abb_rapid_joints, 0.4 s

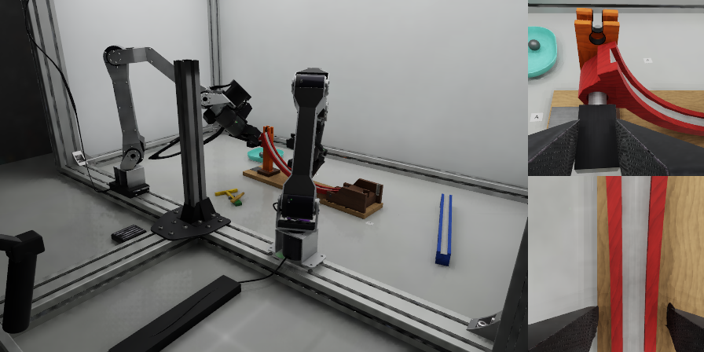R joints 28 127 92 -49 -8 -55, 376 -64 42, 2 18 -98, 100 -9 1, 48. L joints -38 86 46 -5 -24 -23, 348 117 142, 75 -7 -65, -9 -100 1, 26. Camera -594 -693 500, 72 59 -36, 63 -78 0
T_ROB_R: MoveAbsJ [27.9,126.5,91.9,-48.8,-7.7,-55.5], vmax, fine, tool0;
T_ROB_R: g_MoveTo 48.1;
T_ROB_L: MoveAbsJ [-38.0,86.2,45.6,-4.8,-24.3,-23.0], vmax, fine, tool0;
T_ROB_L: g_MoveTo 25.9;

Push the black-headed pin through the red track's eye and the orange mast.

T_ROB_R: g_MoveTo 48.4;
T_ROB_L: MoveAbsJ [-36.8,88.4,47.6,-3.9,-23.3,-22.1], vmax, fine, tool0;
T_ROB_L: g_MoveTo 0.0;
